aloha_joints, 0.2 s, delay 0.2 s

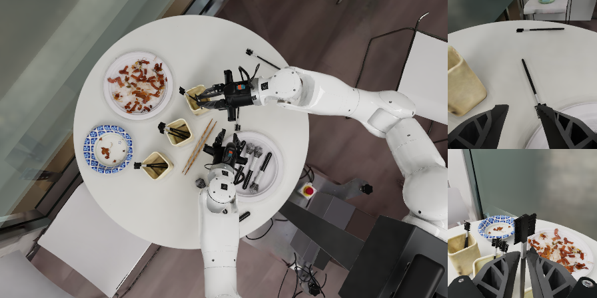R joints -60 -46 65 -92 43 32 17, 616 -164 255, 78 52 -34, 56 -83 0, 4. L joints 13 -68 16 -77 -63 11 -13, 496 -137 109, 27 -74 -62, -96 -21 -17, 28. Camera 457 -30 1112, 3 -5 -100, -87 -49 0
[0.228, -1.193, 0.284, -1.336, -1.097, 0.187, -0.235, 0.39, -1.055, -0.806, 1.141, -1.613, 0.757, 0.552, 0.293, 0.06]

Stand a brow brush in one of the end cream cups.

[0.327, -1.231, 0.188, -1.360, -1.220, 0.318, -0.073, 0.38, -0.793, -0.824, 1.025, -1.401, 0.734, 0.751, 0.461, 0.00]
